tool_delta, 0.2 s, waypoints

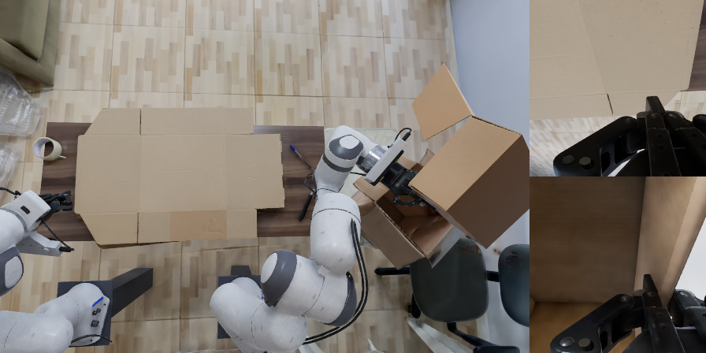R 539 749 48, 63 -38 -68, -56 39 -73, 10. L -504 924 82, 10 89 44, -99 6 11, 0. Camera 1250, 10 98 16, 100 -10 0

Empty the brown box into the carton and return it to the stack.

R519509489500485495490 L500500500500500500500
